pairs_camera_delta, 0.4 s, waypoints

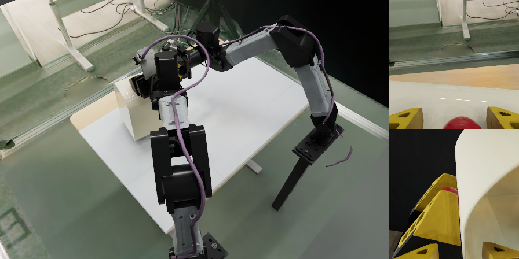R -99 -182 886, -79 49 -37, 1 62 79, 29. L -162 -164 859, -58 -37 72, 79 -48 38, 42. Camera 816, 0 -60 -80

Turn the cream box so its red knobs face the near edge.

R: position x=+0 y=+0 z=+0 rotation rx=-0.5 ry=+0.0 rz=+0.4 grip=-29 | L: position x=+2 y=-1 z=-2 rotation rx=+0.0 ry=+0.7 rz=+0.3 grip=-42
